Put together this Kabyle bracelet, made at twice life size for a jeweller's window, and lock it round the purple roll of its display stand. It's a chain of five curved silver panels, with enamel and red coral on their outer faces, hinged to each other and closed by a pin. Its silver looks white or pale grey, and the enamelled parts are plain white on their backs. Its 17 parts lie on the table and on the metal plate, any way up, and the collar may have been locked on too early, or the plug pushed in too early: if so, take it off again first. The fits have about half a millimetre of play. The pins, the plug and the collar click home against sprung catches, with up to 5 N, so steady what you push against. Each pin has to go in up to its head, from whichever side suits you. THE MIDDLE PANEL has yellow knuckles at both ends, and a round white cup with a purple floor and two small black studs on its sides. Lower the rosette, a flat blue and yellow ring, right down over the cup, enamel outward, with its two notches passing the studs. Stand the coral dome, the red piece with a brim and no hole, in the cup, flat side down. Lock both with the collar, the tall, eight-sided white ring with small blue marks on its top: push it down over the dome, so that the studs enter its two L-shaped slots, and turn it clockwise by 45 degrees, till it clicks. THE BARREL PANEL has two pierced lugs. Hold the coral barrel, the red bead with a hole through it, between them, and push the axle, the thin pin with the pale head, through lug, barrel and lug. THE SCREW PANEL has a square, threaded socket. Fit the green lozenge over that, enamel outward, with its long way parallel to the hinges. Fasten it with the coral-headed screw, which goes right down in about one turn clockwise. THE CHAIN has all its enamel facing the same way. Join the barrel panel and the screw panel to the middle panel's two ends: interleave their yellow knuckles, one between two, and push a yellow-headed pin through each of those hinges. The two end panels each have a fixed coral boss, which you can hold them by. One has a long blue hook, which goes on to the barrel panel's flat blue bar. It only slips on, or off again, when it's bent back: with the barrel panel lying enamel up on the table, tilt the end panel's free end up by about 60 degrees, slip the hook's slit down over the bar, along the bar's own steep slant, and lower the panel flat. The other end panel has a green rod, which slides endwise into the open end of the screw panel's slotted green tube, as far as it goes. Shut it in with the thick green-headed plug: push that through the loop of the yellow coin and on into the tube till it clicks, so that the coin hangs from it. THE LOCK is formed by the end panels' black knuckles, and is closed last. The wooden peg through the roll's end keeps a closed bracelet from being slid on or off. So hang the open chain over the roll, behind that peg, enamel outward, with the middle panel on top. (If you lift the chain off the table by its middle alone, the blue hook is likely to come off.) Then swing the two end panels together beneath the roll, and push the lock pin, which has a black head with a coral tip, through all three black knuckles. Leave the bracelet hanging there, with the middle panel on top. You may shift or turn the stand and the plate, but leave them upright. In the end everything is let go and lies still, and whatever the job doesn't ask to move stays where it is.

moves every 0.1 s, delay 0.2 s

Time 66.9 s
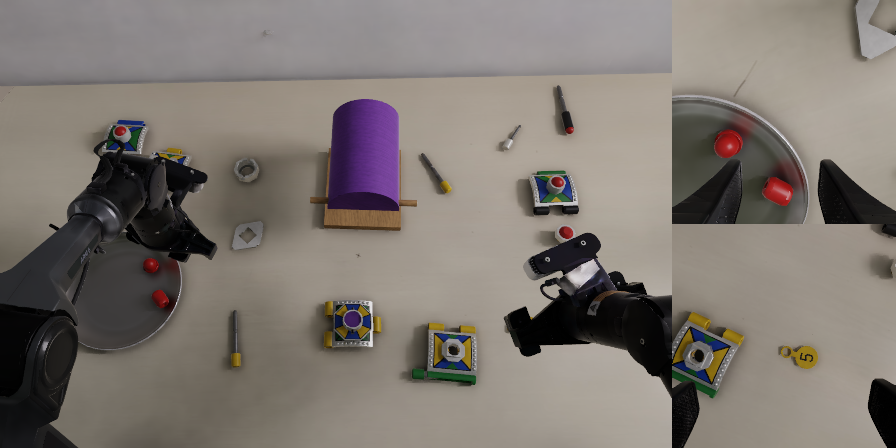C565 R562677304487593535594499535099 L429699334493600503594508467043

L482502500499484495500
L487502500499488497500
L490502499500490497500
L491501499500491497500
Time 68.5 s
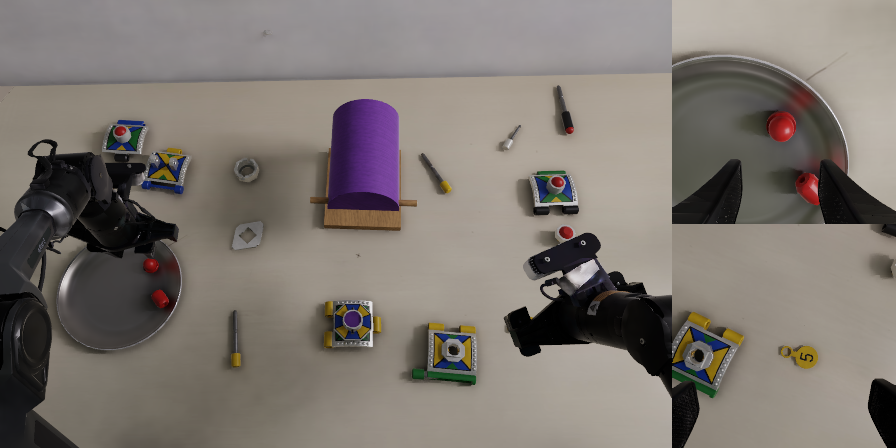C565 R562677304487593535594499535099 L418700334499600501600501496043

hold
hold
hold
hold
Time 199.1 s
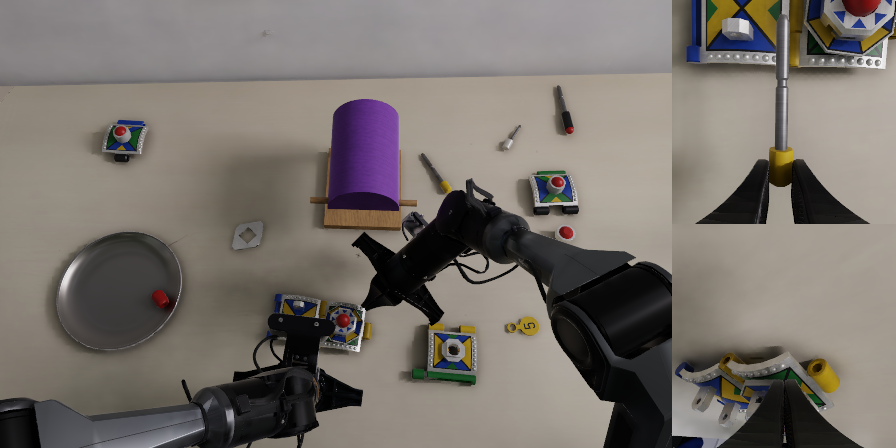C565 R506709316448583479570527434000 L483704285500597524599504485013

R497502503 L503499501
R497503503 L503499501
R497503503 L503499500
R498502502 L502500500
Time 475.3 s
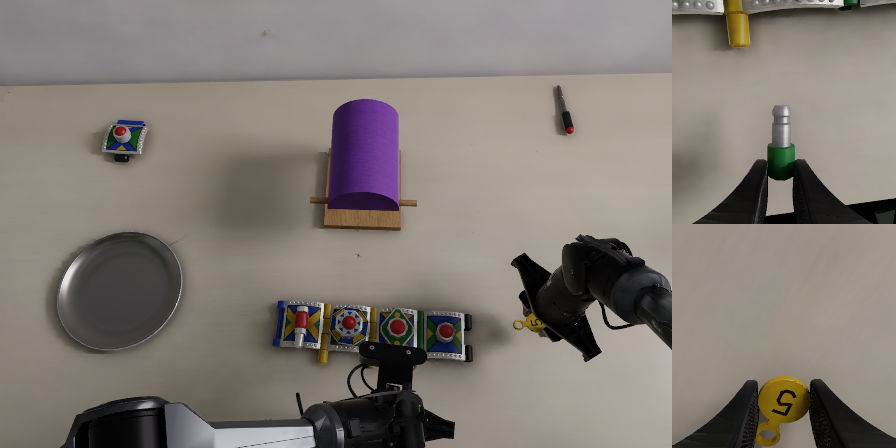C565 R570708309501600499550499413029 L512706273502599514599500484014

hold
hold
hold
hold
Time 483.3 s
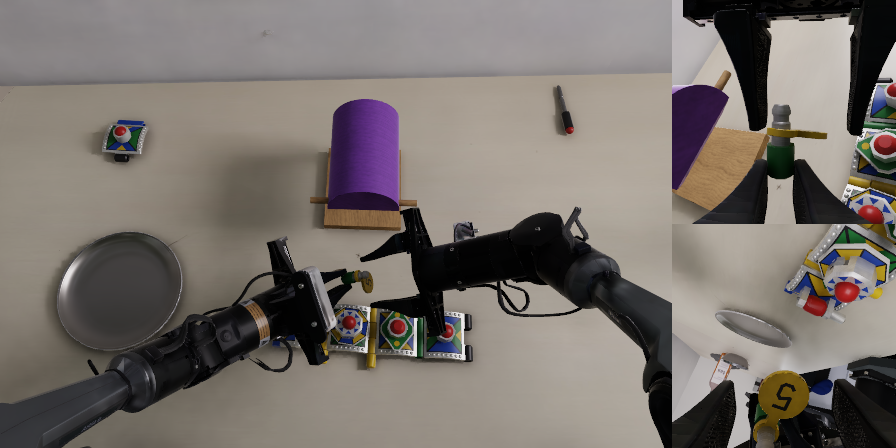C565 R507681315419559504520533408056 L497680314571547552529547417014

R508495500
R515490499
R521485498
R524482497
R525481496
R525481497
R518486497
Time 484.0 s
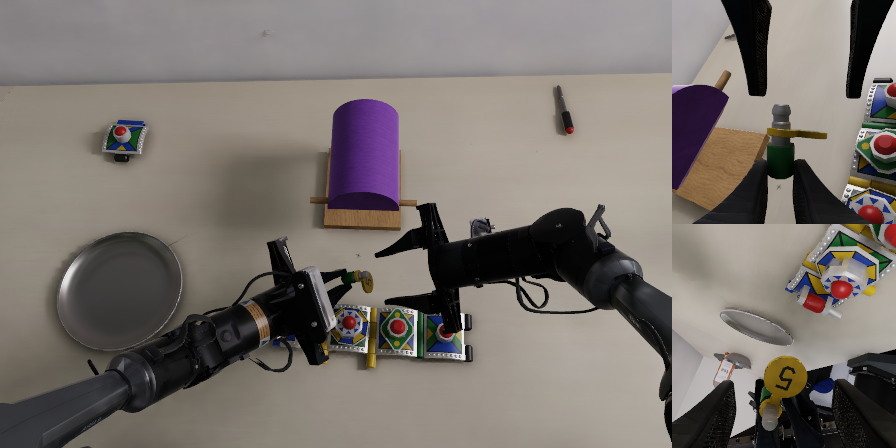C565 R513677315419559504519533407056 L497680314571547552529547417014

R510490499
R504493500
R503494501
R502494501
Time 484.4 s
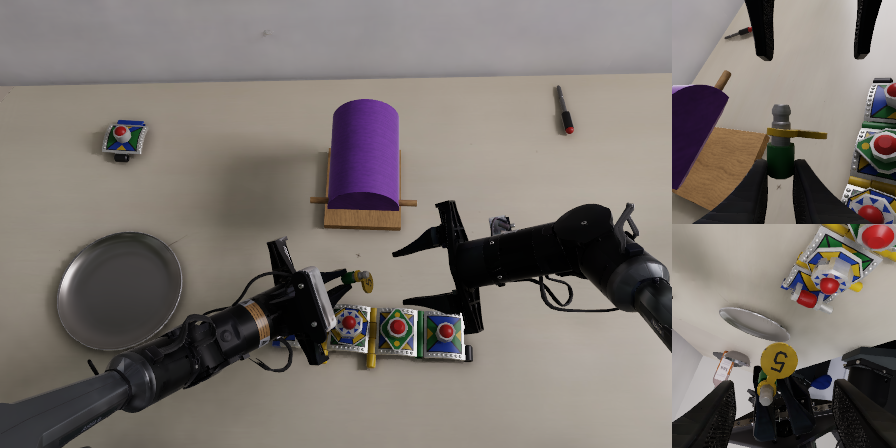C565 R517675314419559503519532407056 L497680314571547552529547417014

R502494501
R502495501
R501497501
hold
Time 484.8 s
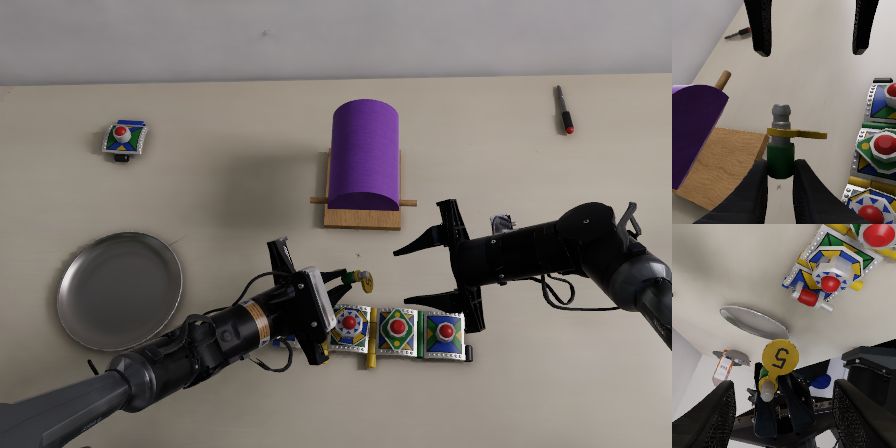C565 R517674314419558503520533408056 L497680314571547552529547417014

hold
hold
hold
R501507502505494497460 L506505499492497500490
R503514504509488494460 L512510498485493500490
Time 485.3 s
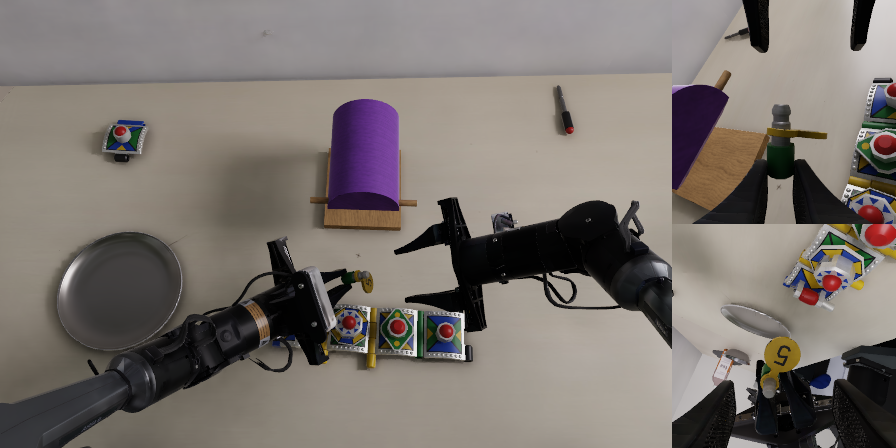C565 R517673314419558503520533408056 L497680314571547552529547417014

R504520505512483492460 L517513496479490501490
R504525504512481492478 L518517495477489502490
R504526504512479492495 L517518494476487502490
R504526504512478492500 L516518492477486502490
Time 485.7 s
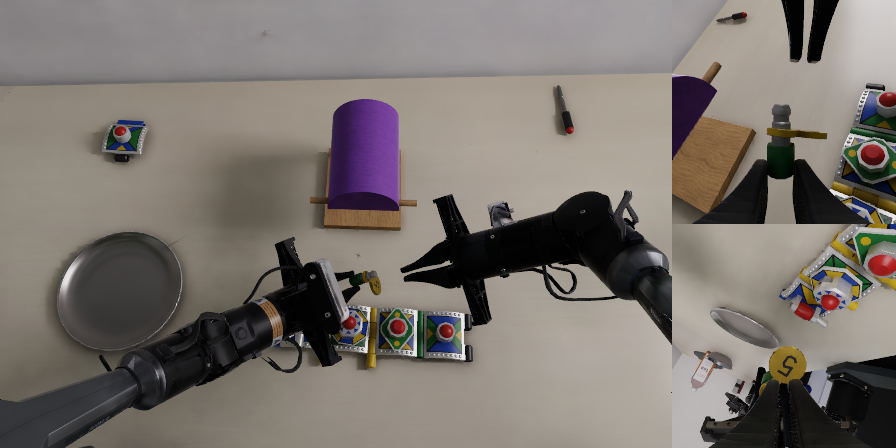C565 R519677317423564500534541415000 L501681313567556549538532413014

R504526504512478493500 L515517490479485503490
R504527502512478493500 L514516489479484504490
R504527502511477494500 L513514487480483504490
R504527502511477494500 L512513485480482504490
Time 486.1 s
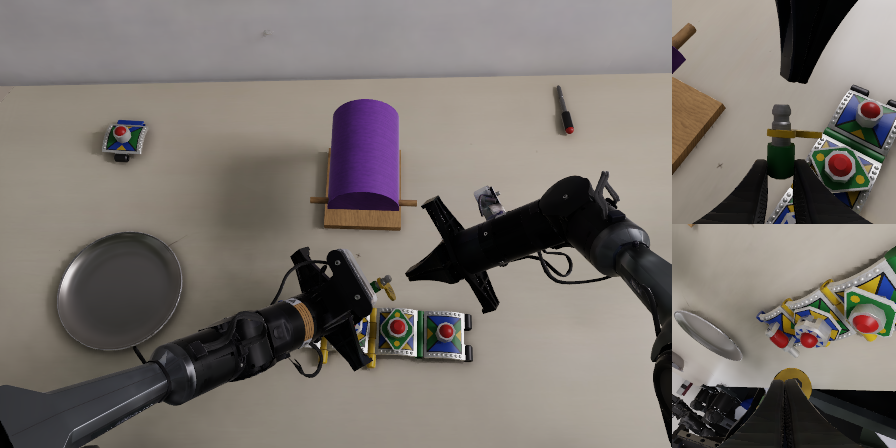C565 R521685319429570492555547431000 L506685310558568545551513415014

R505527503511476494500 L511512483481481505490
R506527503510476494500 L510511482482480505490
R506527502510476495500 L508510481483479505490
R507528502509476495500 L507509480485478505490
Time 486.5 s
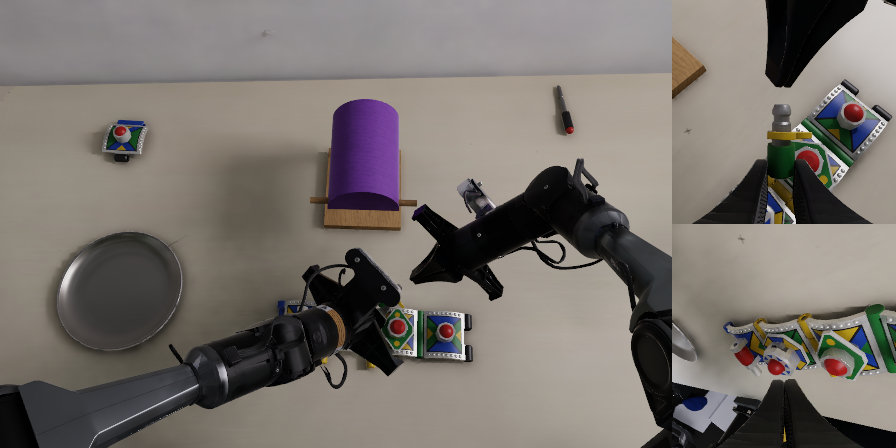C565 R523692321437576485572550453000 L511687306546578541567499426014

R507528502509475496500 L505508478486477506490
R507528502508475496500 L503507476488477506490
R504520500506482497500 L501508476490477507490
R501512498503489498500 L501510476491476507490
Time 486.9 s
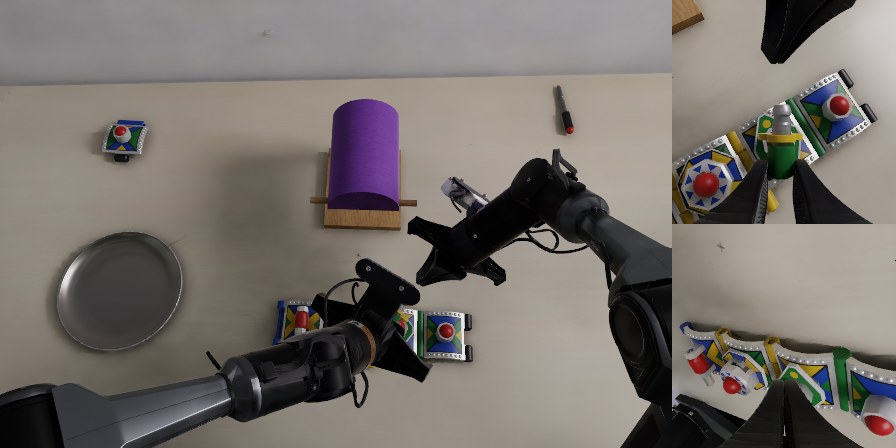C565 R526700323446581478584550477000 L513688299533586539584492446014

R499506497501495499500 L501517477493476508490
R498504498500497500500 L500523478494477508490
R498504497 L499519485497484506490
R498504497 L497520490499488505490
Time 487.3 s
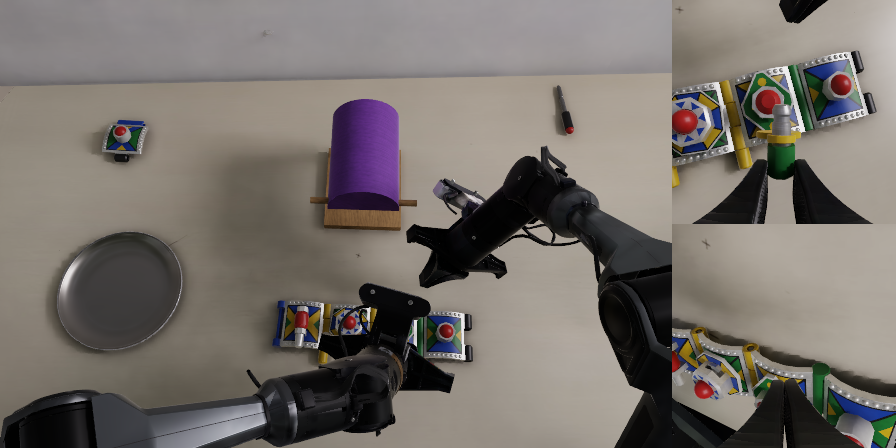C565 R527702323449583477586549484000 L515692291518591537596493472014

R498503498 L498519494500491504490
R498502498 L498520495501493504490
R499501499 L498518495501494504490
L498515496501495504490
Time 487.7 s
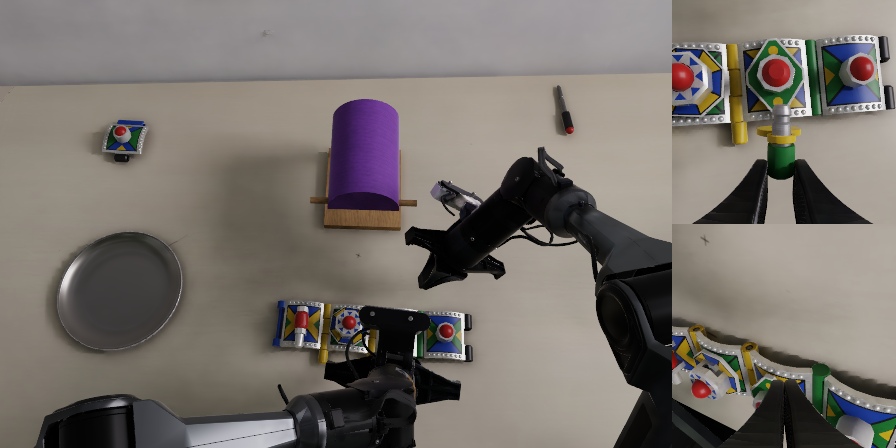C565 R527703322449582476586549486000 L515697288511592537599494484014

L498514497501496504490
L498513497501497504490
L498512497502498504490
L498511497502498504490
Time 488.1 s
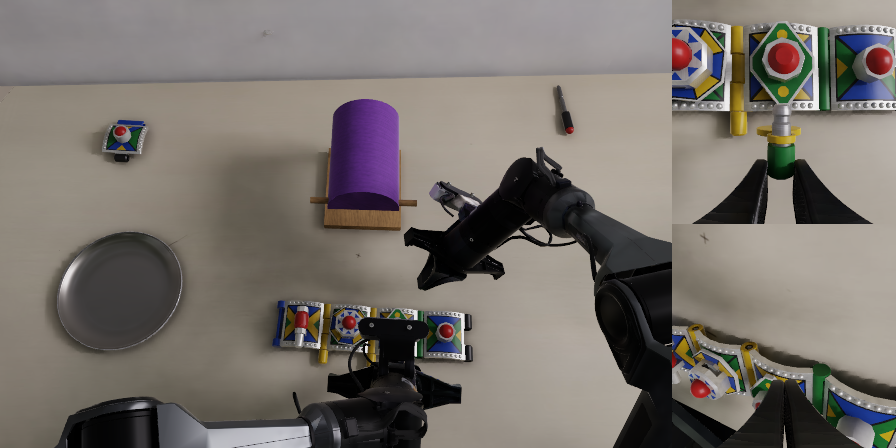C565 R526703322449582475586549486000 L515701287508592538599495490014

L497510498501498503490
L497507500501499503490
L497505500501500503490
L497505500501501503490
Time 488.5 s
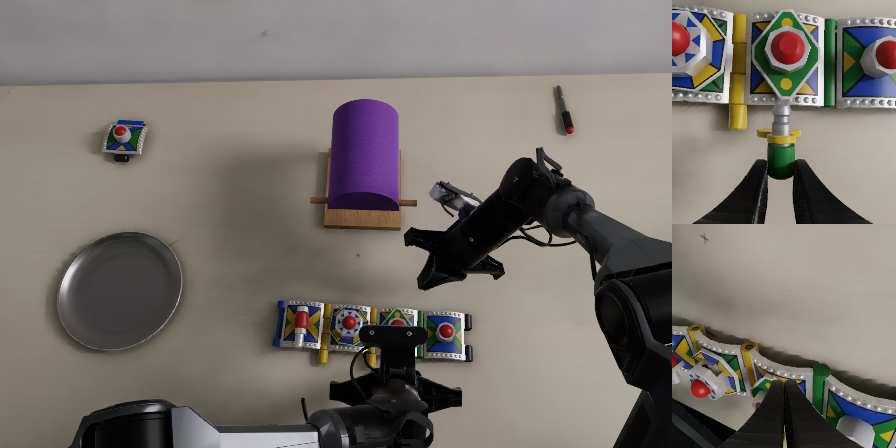C565 R526703322449582475586549486000 L515703286507592538600496493014

L497505500501501504490
L497505500501501504490
L497504500501501503490
L499501500
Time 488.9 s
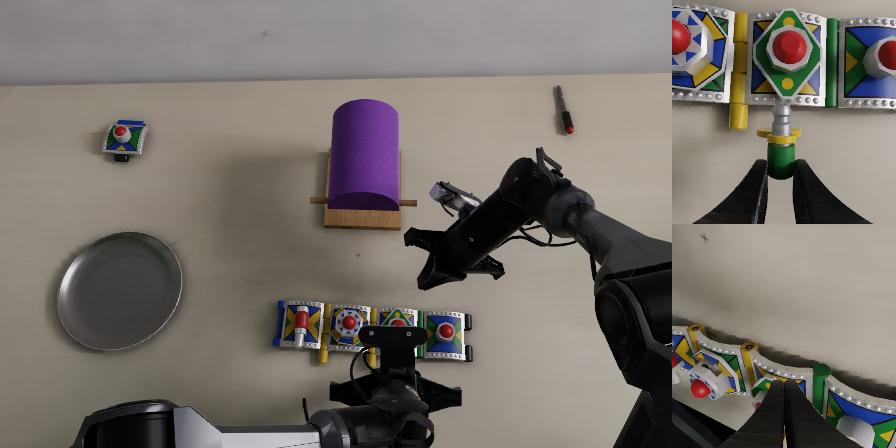C565 R526703322449582475586549486000 L515704286505592539600497493014

hold
hold
hold
hold
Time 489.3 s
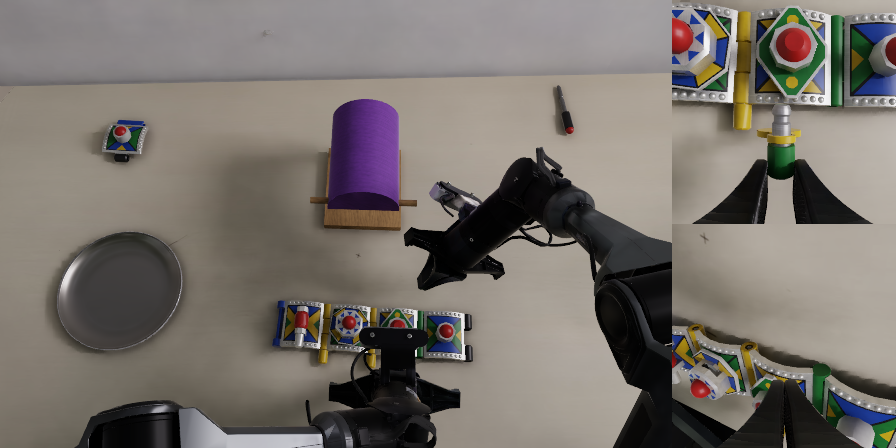C565 R526703322449582475586549486000 L514704286504592539600499493014

hold
R500507499 L500507499493501503490
R500513498 L500514497486501505490
R500518498 L506514496487501504490
R499520498 L510511496491499503490
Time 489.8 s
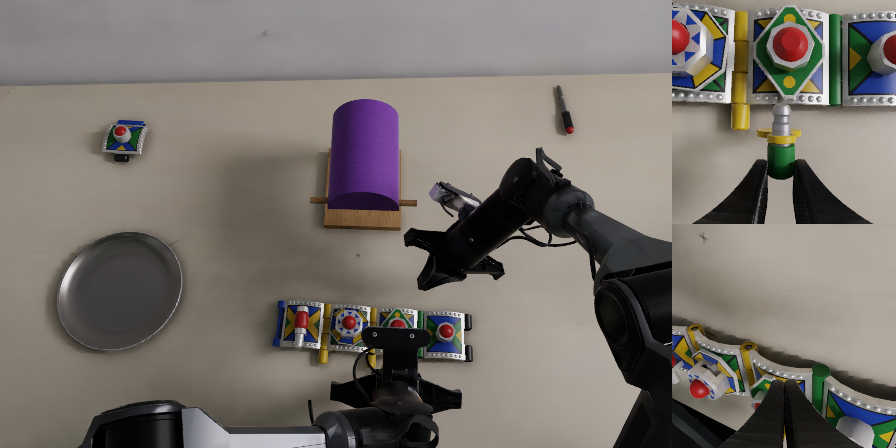C565 R527704322449582475586549487000 L515706285503594535600501491014

R498520498 L515507498496499501490
R498520498 L518506497
R498518496 L518508496
R498515496 L516509495
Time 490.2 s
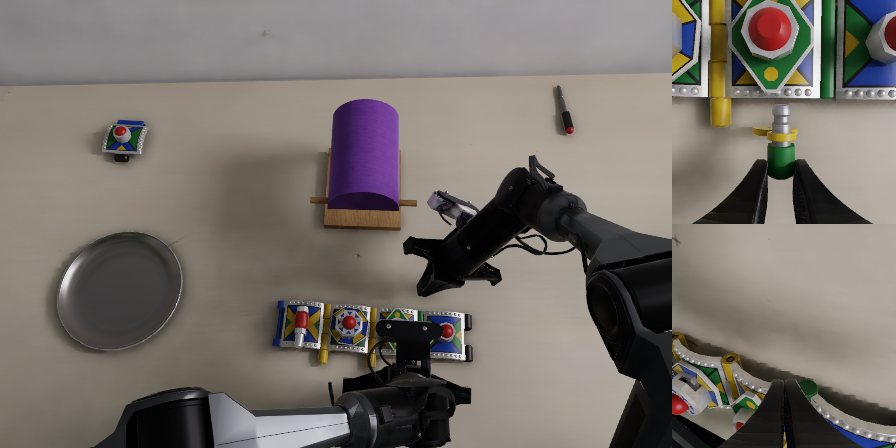C565 R527710321450583475586549487000 L519709286500596529600502491014

R498511496 L510508496
R498508497 L506509496
R499506497 L504510497
R499505496 L505510497
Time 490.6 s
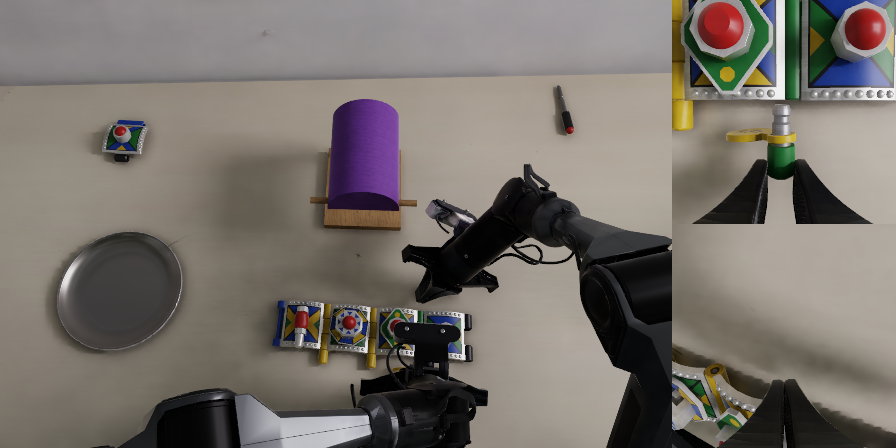C565 R527714320450583475586549487000 L524711285500596529600503491014

R499505496 L505509497
R499505495 L504509497
R498504495 L502509497
R498504495 L502508497
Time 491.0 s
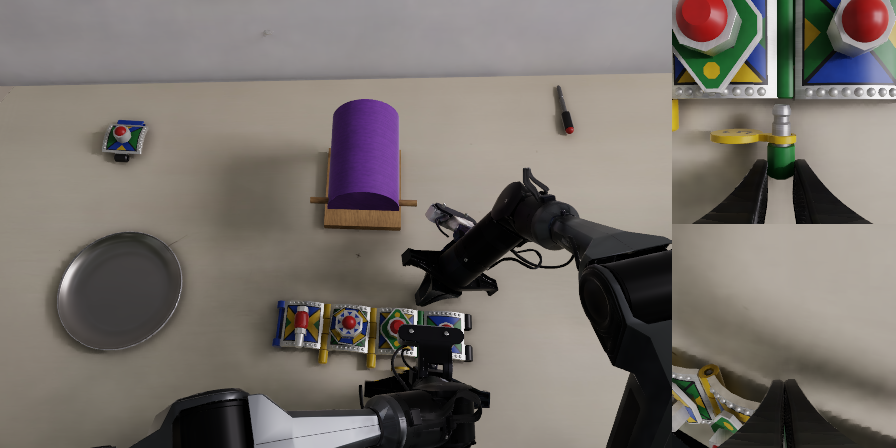C565 R527715319450583475586549487000 L525714285499596529599504490014

R498503496 L502506497
R499502498 L502505497
L501503498
L501503498
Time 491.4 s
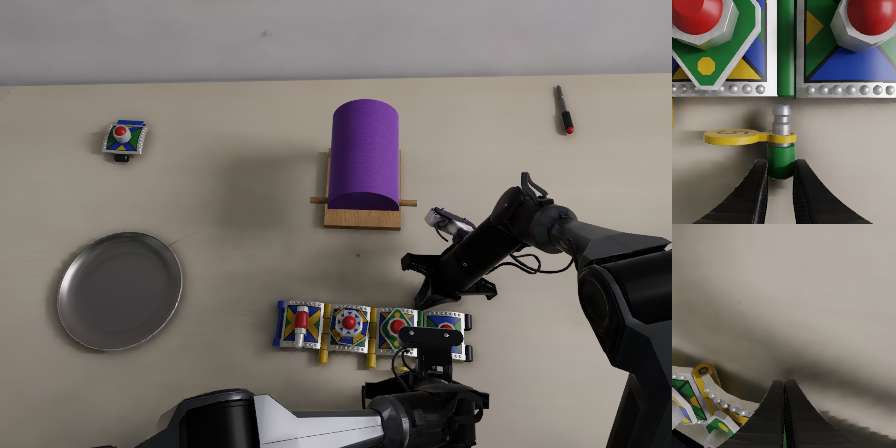C565 R526716318450583475586549487000 L525715285498596529599505491014

L501502498
L501502498
L500502498
L500502498
L499502498
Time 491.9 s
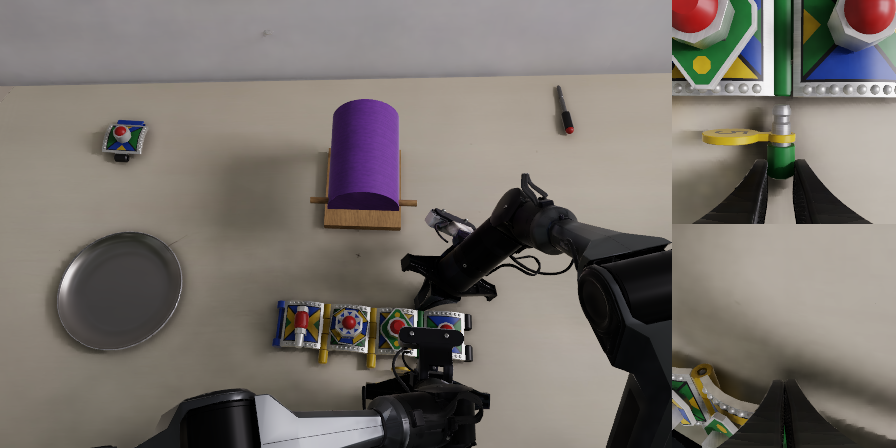C565 R526716318449582475586549486000 L525715285499596529600503491014

L498502499
L498501500
hold
hold
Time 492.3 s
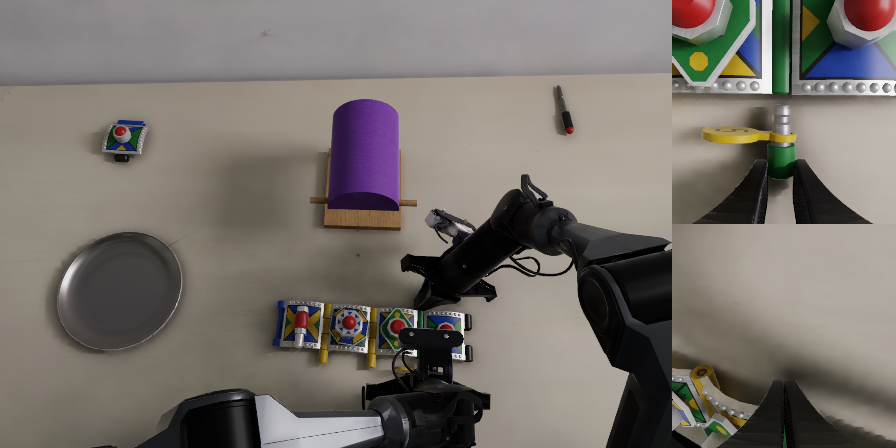C565 R526716318449582475586549486000 L525716284499596528600503491014

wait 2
L500501502
L501503504499499500490
L501503505
L502501504
L502500505
L502500506
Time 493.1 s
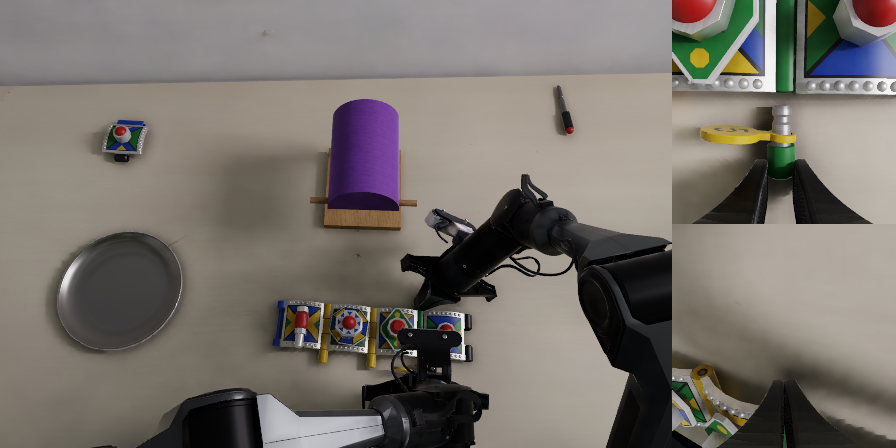C565 R526716318449583475586549486000 L525717284499596527600503492014

L503500508
L503500509
L503500508
L503500505
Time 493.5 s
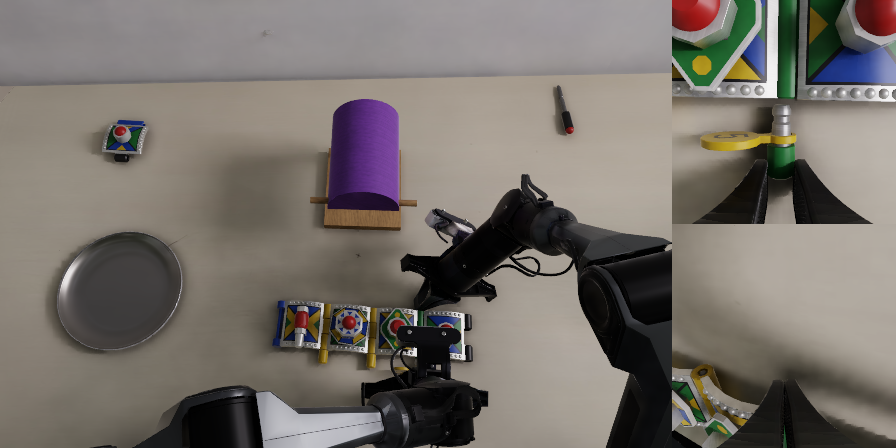C565 R526716318449583475586549486000 L525717286499596527600503492014

L503500504
L503500503
L503500503
L503500503
L502500503
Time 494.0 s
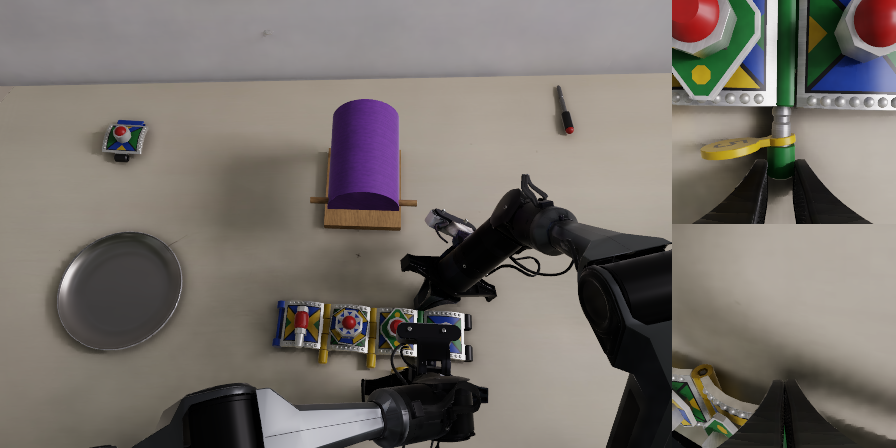C565 R526716318449583475586549486000 L525717286499596527600503492014

L501500502
hold
hold
hold
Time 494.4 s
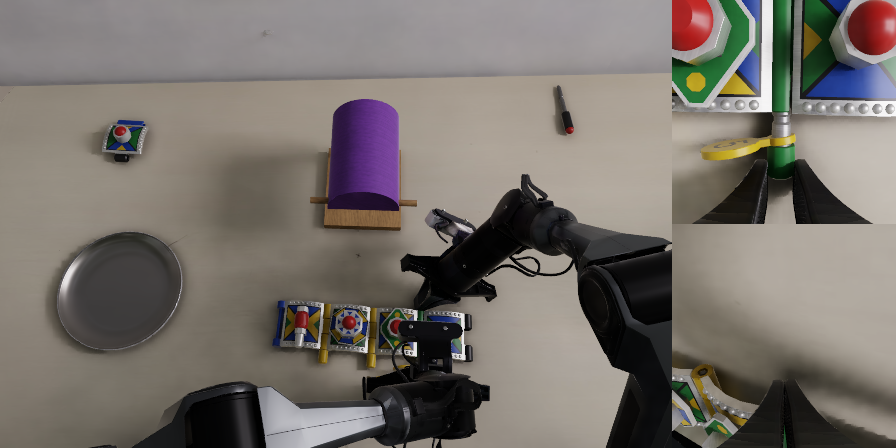C565 R526716318449583475586549486000 L526717287499596527600503492014

R499501493497499500500 L500498507501500500490
R498502486494497500500 L499497514502500499490
R498501487495497500500 L499497512
R499502485494497500500 L500496513
R500503484493497500500 L500496514503500500490
R500503484493497500500 L499496514503500500490
R500503481493496500500 L499495515503500500490
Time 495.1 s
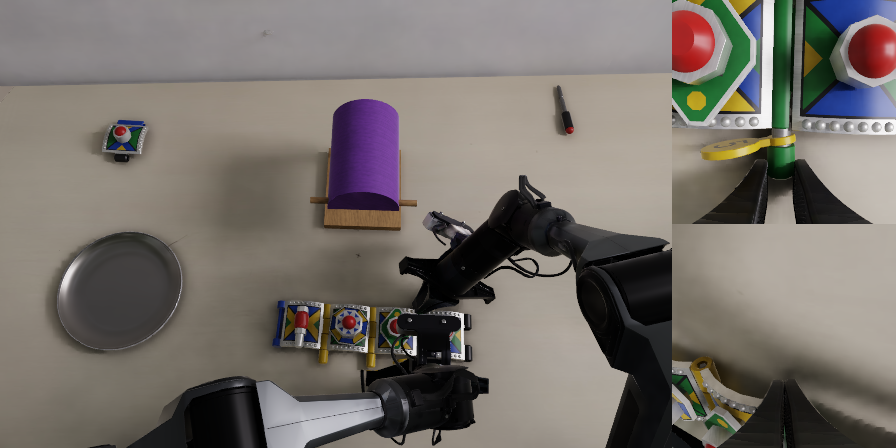C565 R526716316449582473586549487000 L526717290500596527600502493014

R500504479492496500500 L500495515503500499490
R500504477491496500500 L500494517504500499490
R500504477491495500500 L500494518504500499490
R499504476491495500500 L499494521504500499490
